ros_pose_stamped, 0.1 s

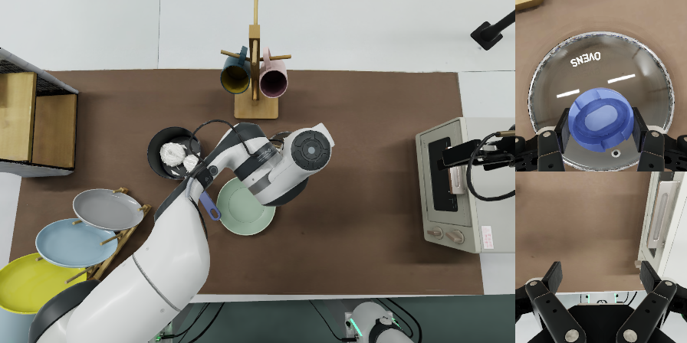R 519 -413 322, -13 -2 -99, -2 -100 2, 88. L 599 -108 60, 18 -4 -98, -26 -97 -1, 60. Camera 458 -4 749, 12 0 -99, -1 -100 0
right_pose: {position: {x: 0.5189, y: -0.4127, z: 0.3220}, orientation: {x: 0.998, y: -0.011, z: -0.067, w: 0.009}}
right_gripper: {position: 0.0876}
left_pose: {position: {x: 0.5988, y: -0.1076, z: 0.0600}, orientation: {x: 0.987, y: -0.129, z: 0.090, w: 0.008}}
left_gripper: {position: 0.0599}

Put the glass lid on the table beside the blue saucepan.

left_pose: {position: {x: 0.6073, y: -0.1088, z: 0.0630}, orientation: {x: 0.988, y: -0.126, z: 0.094, w: 0.012}}
left_gripper: {position: 0.0194}
